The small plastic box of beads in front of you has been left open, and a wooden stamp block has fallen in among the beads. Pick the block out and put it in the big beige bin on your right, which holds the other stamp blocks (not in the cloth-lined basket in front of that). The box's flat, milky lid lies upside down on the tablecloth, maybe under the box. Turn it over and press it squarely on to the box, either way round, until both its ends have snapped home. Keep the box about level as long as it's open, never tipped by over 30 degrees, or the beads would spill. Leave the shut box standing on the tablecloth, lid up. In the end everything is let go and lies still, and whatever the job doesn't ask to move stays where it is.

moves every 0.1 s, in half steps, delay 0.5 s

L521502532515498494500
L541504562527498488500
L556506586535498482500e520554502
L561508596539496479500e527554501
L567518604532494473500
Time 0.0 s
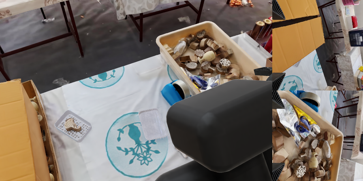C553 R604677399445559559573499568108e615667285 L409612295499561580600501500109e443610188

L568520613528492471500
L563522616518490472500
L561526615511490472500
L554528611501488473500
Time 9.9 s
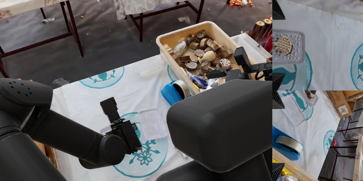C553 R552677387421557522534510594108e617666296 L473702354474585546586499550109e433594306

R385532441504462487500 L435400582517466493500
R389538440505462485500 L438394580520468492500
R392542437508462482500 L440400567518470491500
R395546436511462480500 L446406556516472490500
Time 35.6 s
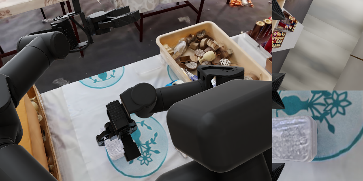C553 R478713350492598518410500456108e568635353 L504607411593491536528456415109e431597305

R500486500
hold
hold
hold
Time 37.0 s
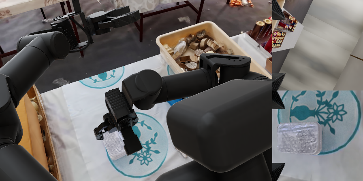C553 R479697349491598518410500456108e569629356 L504607411593491536528456415109e431597305

done
